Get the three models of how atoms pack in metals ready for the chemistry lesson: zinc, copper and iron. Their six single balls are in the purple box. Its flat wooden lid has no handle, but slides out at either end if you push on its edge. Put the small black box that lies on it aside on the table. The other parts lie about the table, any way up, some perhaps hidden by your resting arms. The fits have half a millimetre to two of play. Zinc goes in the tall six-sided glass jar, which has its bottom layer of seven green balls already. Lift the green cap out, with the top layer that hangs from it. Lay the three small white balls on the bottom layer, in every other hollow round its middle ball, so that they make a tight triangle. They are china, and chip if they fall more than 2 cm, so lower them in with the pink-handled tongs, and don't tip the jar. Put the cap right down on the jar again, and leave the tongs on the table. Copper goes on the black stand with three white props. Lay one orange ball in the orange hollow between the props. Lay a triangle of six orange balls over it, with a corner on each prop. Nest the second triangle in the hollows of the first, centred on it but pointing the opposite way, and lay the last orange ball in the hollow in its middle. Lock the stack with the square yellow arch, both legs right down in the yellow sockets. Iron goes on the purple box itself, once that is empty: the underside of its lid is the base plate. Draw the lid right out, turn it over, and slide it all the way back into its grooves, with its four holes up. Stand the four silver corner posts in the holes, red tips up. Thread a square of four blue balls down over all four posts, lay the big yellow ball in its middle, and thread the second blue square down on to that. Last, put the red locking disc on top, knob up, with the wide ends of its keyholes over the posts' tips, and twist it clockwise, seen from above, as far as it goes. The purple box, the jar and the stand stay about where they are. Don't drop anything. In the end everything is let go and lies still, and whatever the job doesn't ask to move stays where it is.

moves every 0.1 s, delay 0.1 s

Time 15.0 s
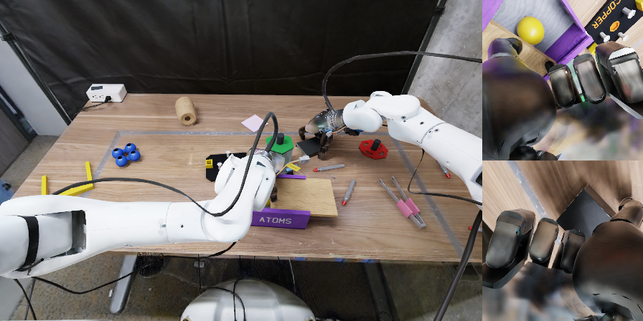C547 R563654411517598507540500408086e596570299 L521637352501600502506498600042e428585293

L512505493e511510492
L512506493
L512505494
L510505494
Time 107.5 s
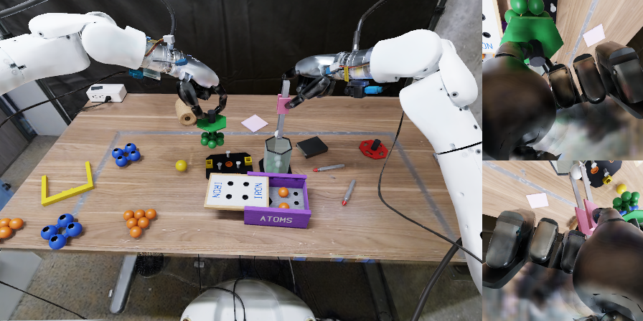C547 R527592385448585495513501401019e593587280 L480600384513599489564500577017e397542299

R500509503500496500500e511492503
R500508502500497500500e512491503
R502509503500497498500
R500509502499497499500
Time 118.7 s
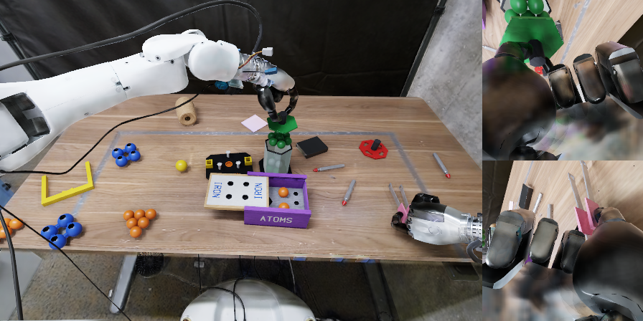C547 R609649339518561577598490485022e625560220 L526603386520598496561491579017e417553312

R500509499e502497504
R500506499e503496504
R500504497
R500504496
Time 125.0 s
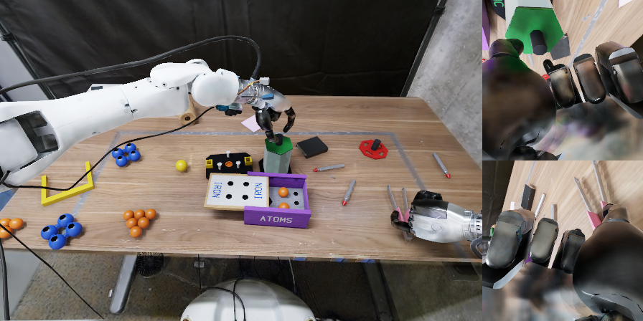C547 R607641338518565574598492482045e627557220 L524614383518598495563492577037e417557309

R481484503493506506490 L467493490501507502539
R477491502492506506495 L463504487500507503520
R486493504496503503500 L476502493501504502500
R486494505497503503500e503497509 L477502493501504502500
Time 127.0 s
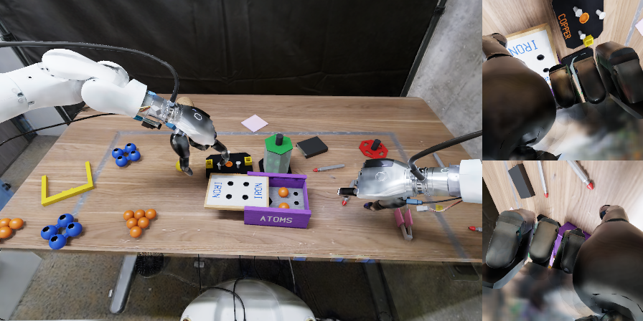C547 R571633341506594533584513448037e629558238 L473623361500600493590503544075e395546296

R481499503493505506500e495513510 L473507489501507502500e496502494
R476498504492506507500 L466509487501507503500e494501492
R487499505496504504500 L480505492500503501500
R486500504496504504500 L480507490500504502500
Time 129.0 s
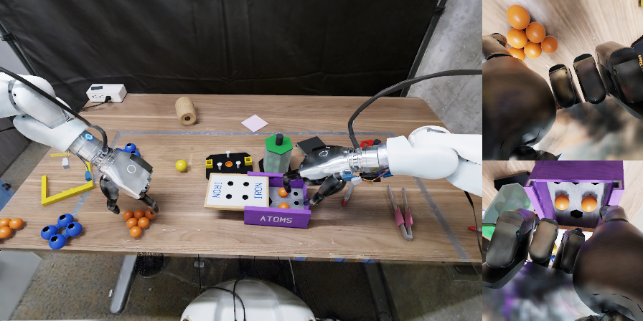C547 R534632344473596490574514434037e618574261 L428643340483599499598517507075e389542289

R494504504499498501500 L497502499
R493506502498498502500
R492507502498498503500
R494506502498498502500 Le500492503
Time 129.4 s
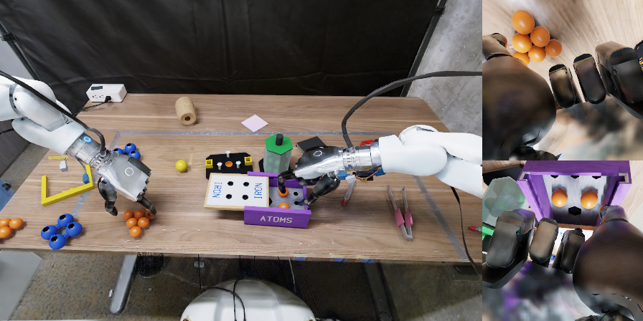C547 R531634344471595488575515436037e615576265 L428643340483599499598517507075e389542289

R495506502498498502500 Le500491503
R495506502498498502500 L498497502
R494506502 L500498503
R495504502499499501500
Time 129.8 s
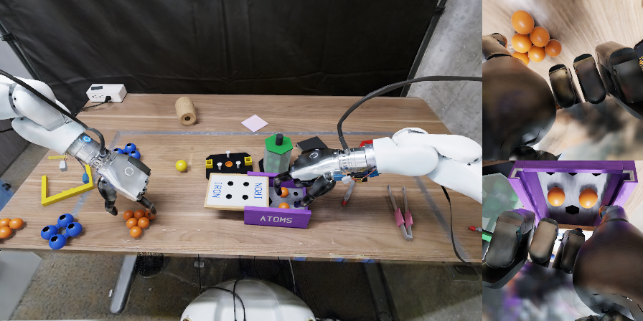C547 R530636344469594484577515438037e613578268 L428643341483599499598517507075e389540289

R497501501 L500501498
hold
hold
hold
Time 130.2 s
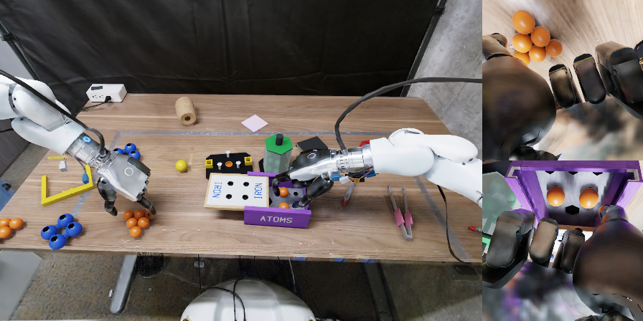C547 R529637344468593484577515438037e612578269 L428643340483599499598517507075e389540289

hold
R500510502
R500517503
R500518501
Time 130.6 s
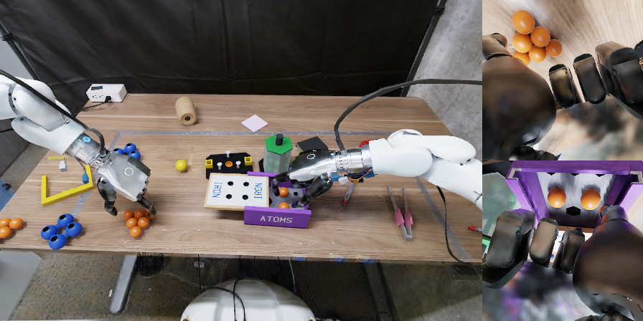C547 R529640345468593484577516438037e611579270 L428643340483599499598517507075e389540289

R499514500
R500513499
R500512498
R500509499
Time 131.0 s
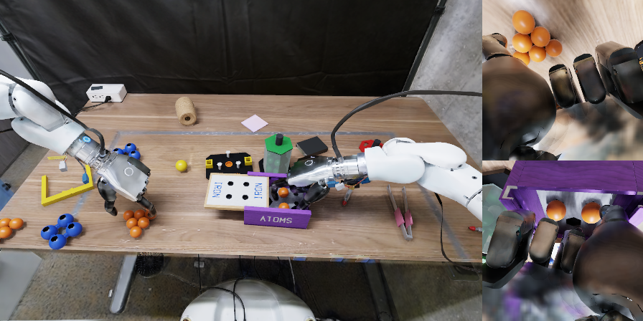C547 R529645346468593484577516438037e609580271 L428643340483599499598517507075e389540289

R500508499e501497505
R500509499e501496505
R502511498
R502508499
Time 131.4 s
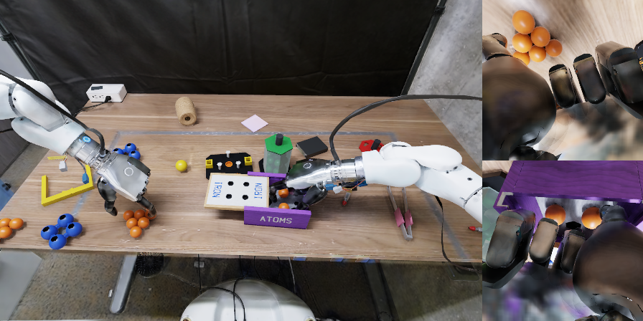C547 R528647346467593484577517438037e609580272 L428643340483599499598517507075e389540289

R502506499
R502506499
R502506499500499499482
R502506498500499499482
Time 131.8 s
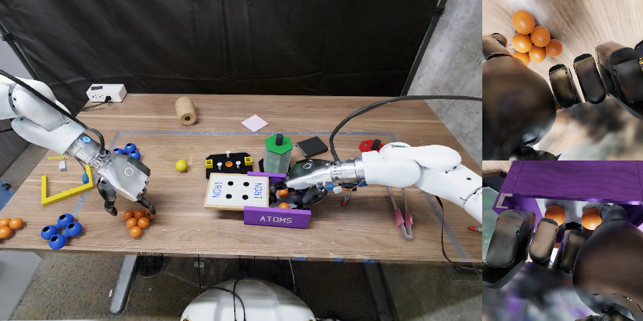C547 R529648345468593484578516439026e609580272 L428643340483599499598517507075e389540289

R501502500500500500494
R501501500500500499495
R501501500500500499495
R500500500500500500505
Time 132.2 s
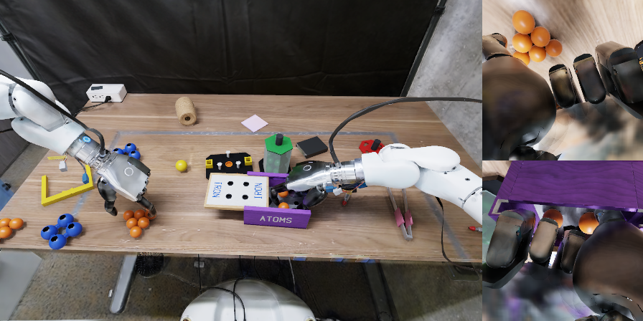C547 R528648345468593484578516439026e609580272 L428643340483599499598517507075e389540289

hold
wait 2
R500490500
R501480499
R501468500
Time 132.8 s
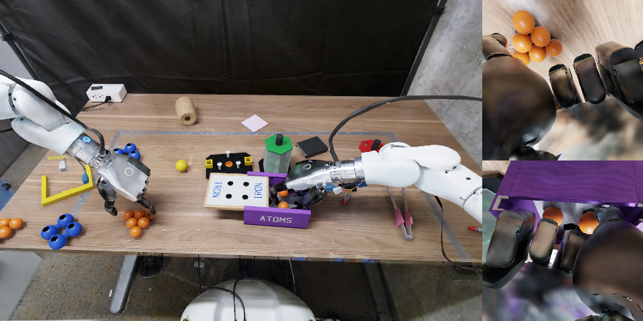C547 R528644345467593483577516439026e610579272 L428643340483599499598517507075e389540289

R502461500
R496456506503501495500
R491455512505503490500
R481467519506503489500
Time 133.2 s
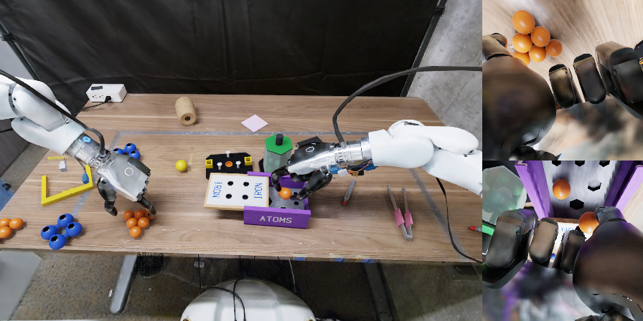C547 R527629348474595485576511436026e613576272 L428643340483599499598517507075e389540289

R476482525506503490500
R473490526505503491500
R471494525505503492500
R471498526506503492500
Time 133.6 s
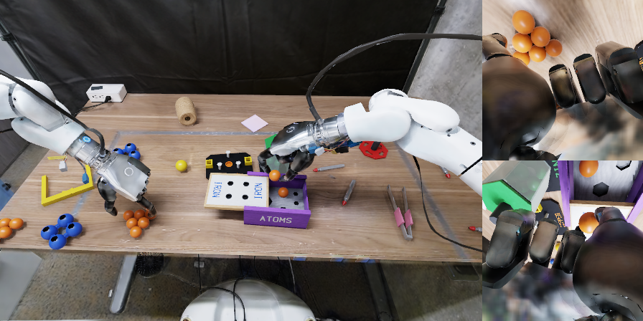C547 R518626360489599495573504432026e607577280 L428643340483599499598517507075e389540289

R471501525505502492500
R471503525504502491500
R472505527504503491500
R472506526504503492500
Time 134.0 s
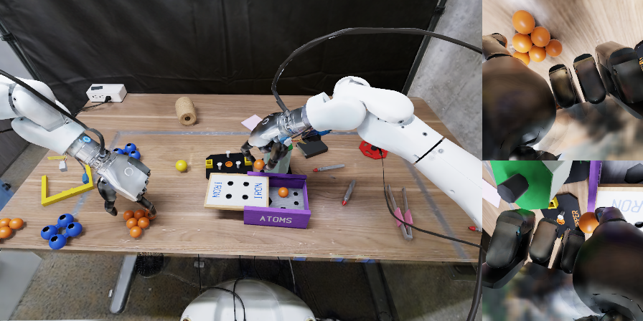C547 R509628369501600500570499429026e597579288 L428643340483599499598517507075e389540289

R473508525504503491500
R473510525504503491500
R472510524504503491500
R474512523504503491500
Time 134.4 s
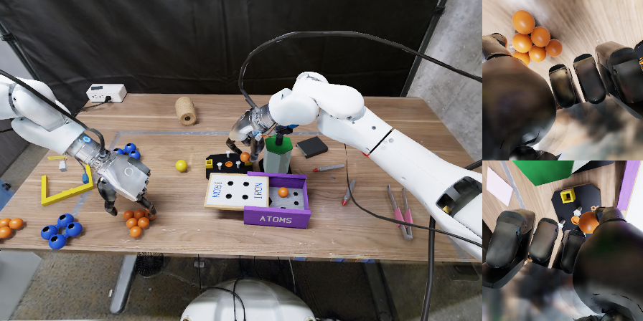C547 R500633380515599506565495425026e584579296 L428643340483599499598517507075e389540289

R476512522504503491500
R479512519503503492500
R484509514502502494500
R489510510501501496500
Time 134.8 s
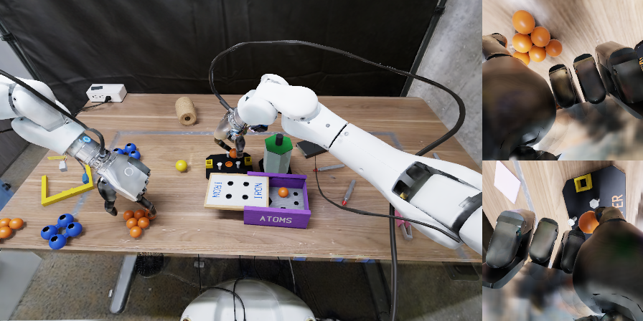C547 R492638388526596509561491421026e571578302 L428643340483599499598517507075e389540289

R493511507501501497500
R495511505501501497500
R496510503
R496507503501500498500
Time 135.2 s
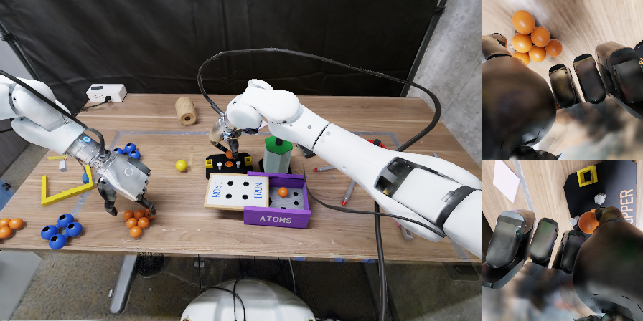C547 R490642390530595510560490420026e566577304 L428643340483599499598517507075e389540289

R498506504
R496506503501500499500
R498506503501501499500
R497506502
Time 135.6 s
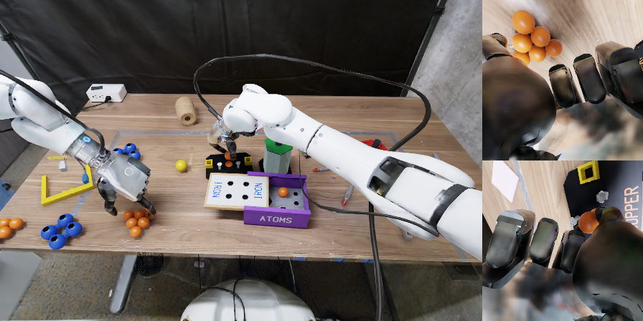C547 R489645391531594511559490420026e564576304 L428643340483599499598517507075e389540289

R498503501
hold
hold
hold
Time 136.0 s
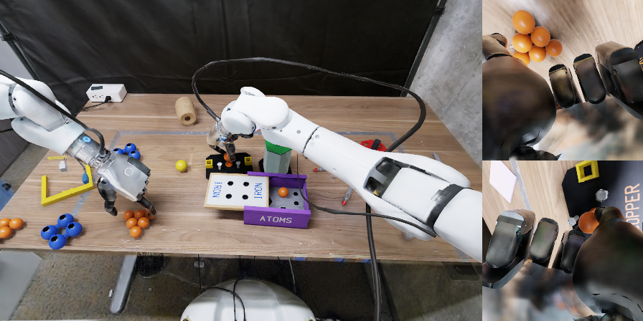C547 R489645392531594511559490420026e562577304 L428643340483599499598517507075e389540289

R500503501
R500507501500500499500
R500509500
R499508499
R500508500
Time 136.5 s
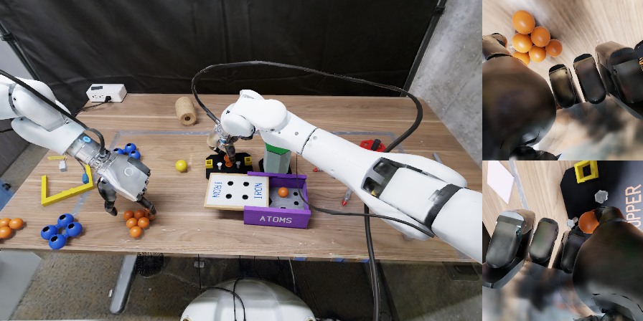C547 R489648392532594511558489420026e562577304 L428643340483599499598517507075e389540289

R500508500
R500507499
R500504498
R500502498
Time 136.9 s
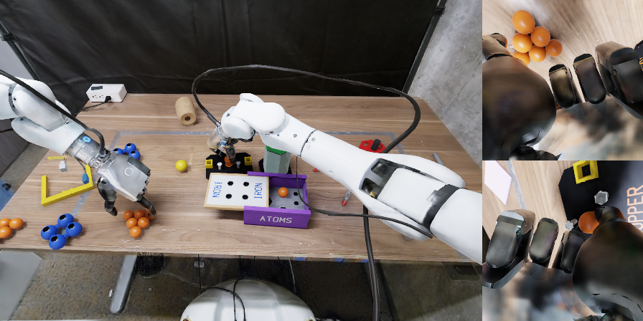C547 R489650392532594511558489420026e561577304 L428643340483599499598517507075e389540289

R500501499500500500517
R500501499500500500517
R499501499500500500510
hold
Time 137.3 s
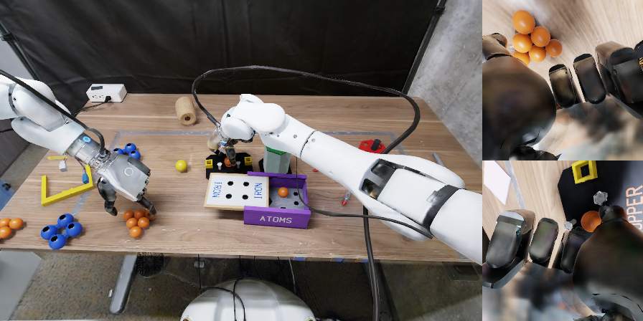C547 R489650392532594511558489419037e561577304 L428643340483599499598517507075e389540289

hold
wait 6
L501509500
L501515500
L501518498
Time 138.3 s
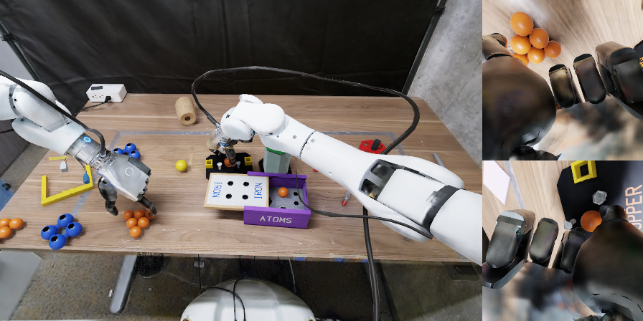C547 R489650392532594511558489419037e561577304 L428646341483599500598517507075e389541290

L501512497
L502510498
L502509499
L501510498
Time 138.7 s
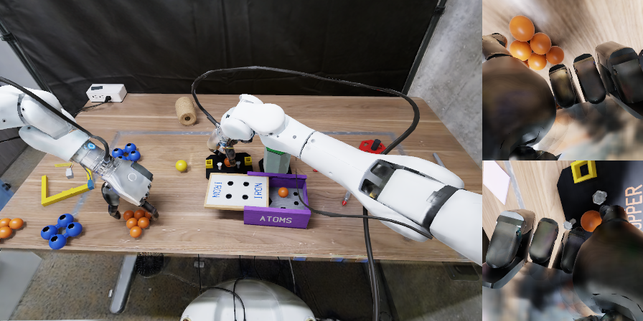C547 R489650392532594511558489419037e561577304 L428649341483599500598517507075e390543291

L501510498
L501510498
L502509498
L501508498e503499505
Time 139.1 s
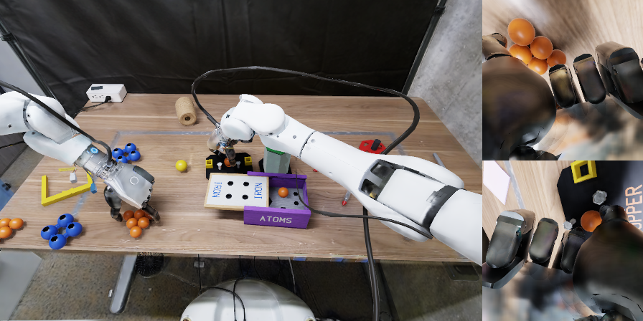C547 R489650392532594511558489419037e561577304 L428653340483599499598517507075e391544291

L501505499e502497504
hold
L501501500500500500465
L501501500500500500465
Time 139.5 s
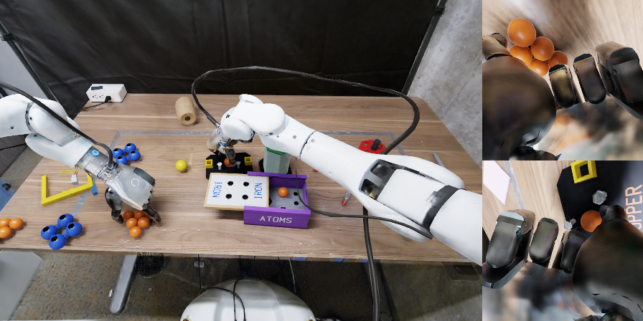C547 R489650392532594511558489419037e561577304 L428653340483599499598517507057e391543292

L500501499500500500486
L500502499500500500490
L500502499500500500490
L500501499499500500490
hold
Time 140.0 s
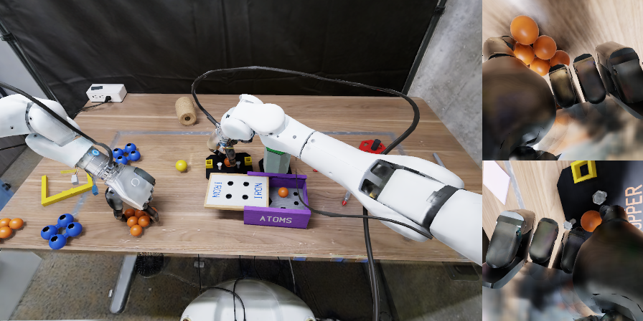C547 R489650392532594511558489419037e561577304 L428653340483599499598517507056e392543292

hold
hold
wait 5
R503492496 L500491499
R505483493 L500481499
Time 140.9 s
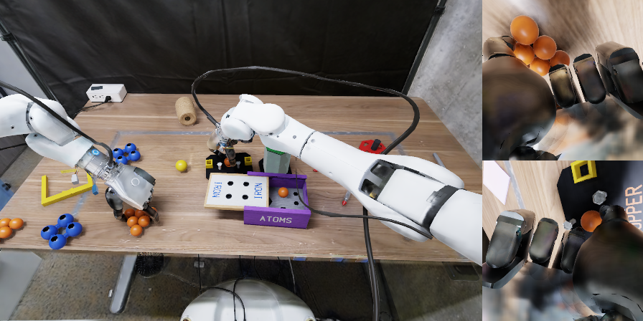C547 R489649391533594511558489420037e563577303 L428653340483599498598517507056e391543292

R509473490501497501500 L506470506500495499490
R511468488501494501500 L511464514500491498490
R515475488502490502500 L518471521500488497490
R516483489503486503500 L523481525499485497490
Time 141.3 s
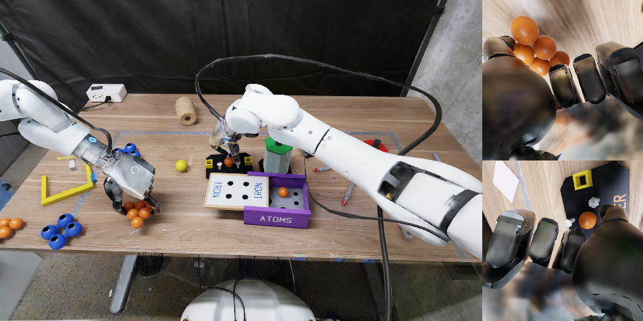C547 R492639386530594515565491425037e571578302 L433642343486599495597515518056e390540291

R516492491502489502500 L518490520499488498490
R517493491502489501500 L519494519499489497490
R517492488502486502500 L524494521498486497490
R517494491501489501500 L521495519499489497490e505498507
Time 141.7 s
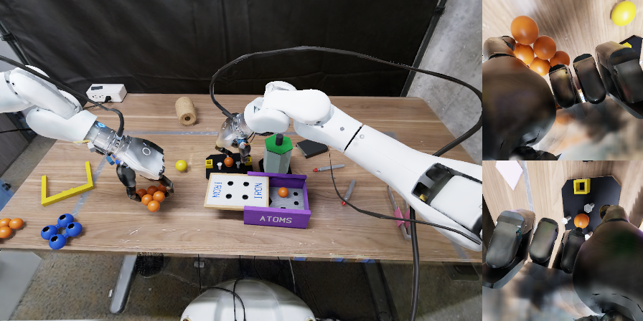C547 R498636381523595522578495438037e582577300 L442638352491599490593512536056e392540293

R519494492501489501500 L521495519499489497490e504498507
R517493489502487502500 L522494523498486498490
R518493493503490501500 L520494521499489498490
R518494492502489501500 L521496520499489497490
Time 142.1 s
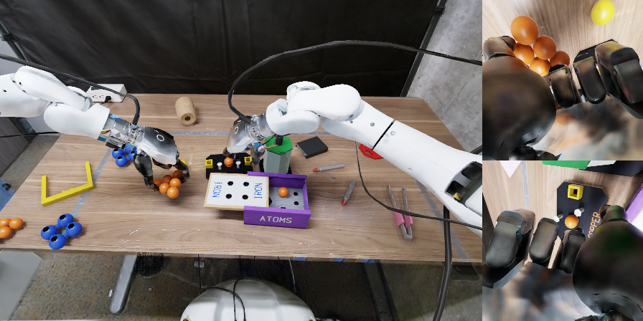C547 R504635377518595527587498451037e592574298 L451636359497599487586509551056e393540295

R518494488502486502500 L524496522499486497490
R518494492502489501500 L521496517499489497490
R518494493502489501500 L523497515498489497490
R518494490502486502500 L526497520498486497490
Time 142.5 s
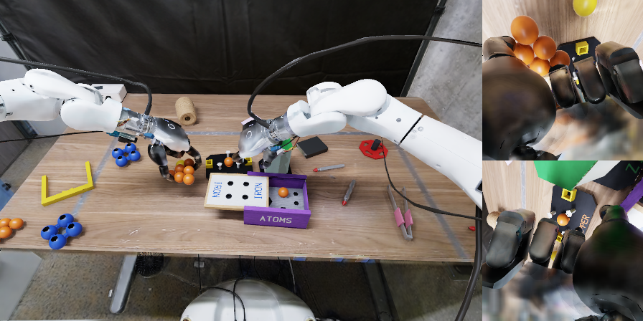C547 R509633372509595531595502468037e600570296 L459635368504599485575507566056e394541296

R518495493502489501500 L524497516498490497490
R519495493502490501500 L525498516498490497490
R519495490502487502500 L527497522498486496490
R517496491501489502500 L524496517499489497490
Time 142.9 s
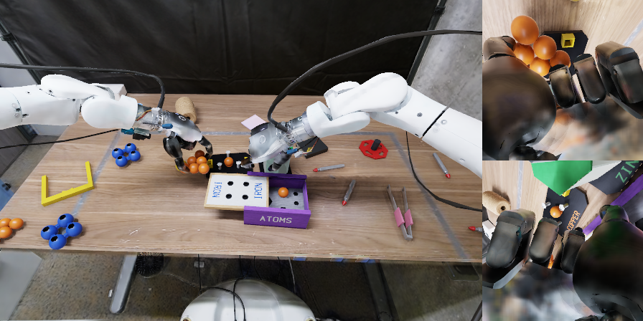C547 R515632368500594535599505486037e605566294 L468634376511598484562506579056e396543298

R517495492501489502500 L525498516499492503490
R519496491502487502500 L528498520499491508490
R518497492502490501500 L530494519500494507490
R516498491501490501500e512484499 L530492518500495507490
